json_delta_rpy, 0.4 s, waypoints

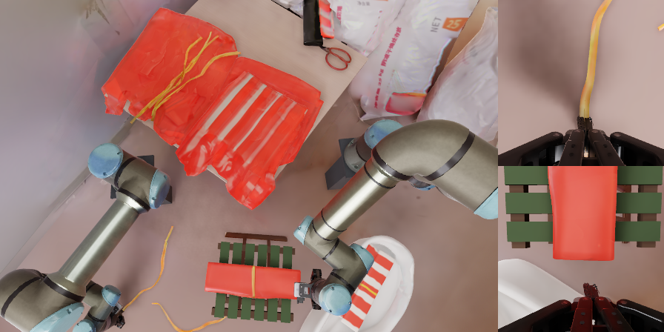R -455 -190 392, 0 0 -100, 99 -16 0, 1. L -538 652 15, 0 -1 -100, -68 -73 0, 2. Camera -316 18 1514, 28 -2 -96, -9 -100 -1

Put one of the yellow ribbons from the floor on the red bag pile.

{"right": {"position": {"x": 0.0, "y": 0.1, "z": 0.1}}, "left": {"position": {"x": 4.9, "y": -3.9, "z": 66.2}, "rotation": {"roll": 0.1, "pitch": 0.2, "yaw": 0.1}, "grip": 0.00}}
